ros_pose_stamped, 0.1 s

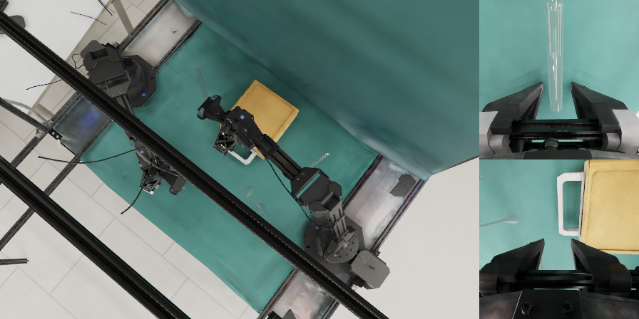R 40 0 184, -8 -3 -100, 100 2 -8, 36. L -193 153 13, -2 -3 -100, -98 -20 3, 37. Camera -223 -231 1509, 17 13 -98, 63 -78 0
right_pose: {position: {x: 0.0398, y: -0.0004, z: 0.1839}, orientation: {x: -0.698, y: -0.715, z: 0.037, w: 0.019}}
right_gripper: {position: 0.0364}
left_pose: {position: {x: -0.1932, y: 0.1525, z: 0.0130}, orientation: {x: 0.774, y: -0.633, z: -0.001, w: 0.017}}
left_gripper: {position: 0.0366}

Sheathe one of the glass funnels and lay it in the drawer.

right_pose: {position: {x: 0.0398, y: -0.0004, z: 0.1839}, orientation: {x: -0.699, y: -0.714, z: 0.037, w: 0.019}}
right_gripper: {position: 0.0356}
left_pose: {position: {x: -0.1927, y: 0.1545, z: 0.0101}, orientation: {x: 0.774, y: -0.633, z: -0.002, w: 0.014}}
left_gripper: {position: 0.0359}
